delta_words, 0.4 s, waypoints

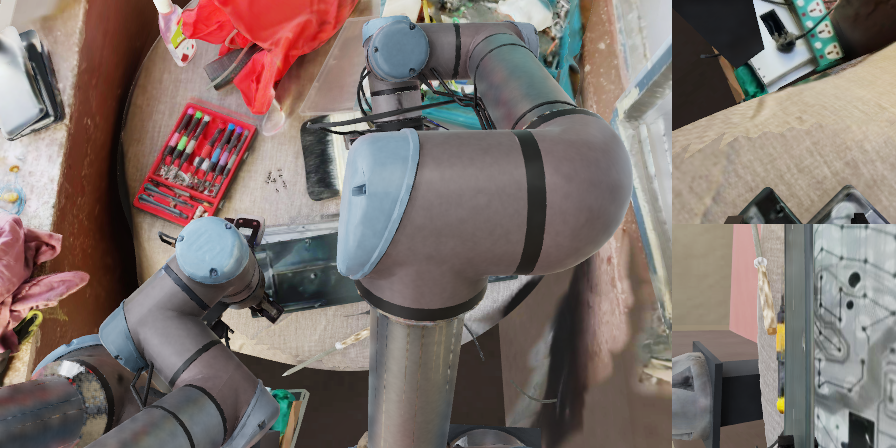R 102 916 290, 14 49 -86, -5 87 49, 7. L -157 953 186, 0 100 2, -78 -1 63, 60. Camera 976, -2 95 31, 100 2 0

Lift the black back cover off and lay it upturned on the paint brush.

R left 1 up 24 away 20 close 6 L right 0 close 1
